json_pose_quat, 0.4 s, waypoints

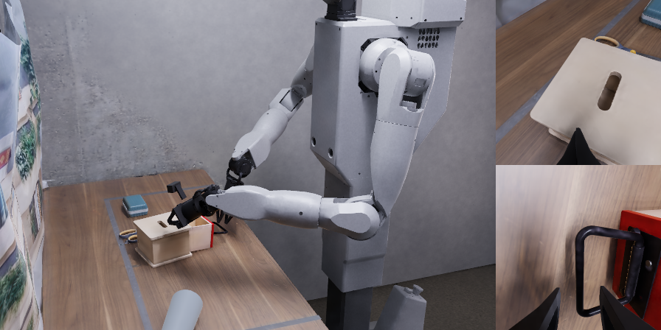R 393 -253 63, 34 10 -93, 91 22 36, 34. L 608 -112 157, 53 -62 -57, -76 -65 -1, 0. Base. Head 0 55. Camera 889 1487 936, -30 -89 -34, -95 32 0
{"right": {"position": [0.393, -0.253, 0.063], "rotation": [0.104, 0.608, 0.773, 0.150], "gripper": 0.034}, "left": {"position": [0.608, -0.112, 0.157], "rotation": [0.192, 0.803, -0.374, 0.422], "gripper": 0.000}, "base": [0.000, 0.000, 0.000], "head": [0.000, 0.956]}

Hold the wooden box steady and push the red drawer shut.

{"right": {"position": [0.403, -0.250, 0.041], "gripper": 0.035}, "left": {"position": [0.635, -0.140, 0.141], "rotation": [0.199, 0.799, -0.382, 0.420]}}
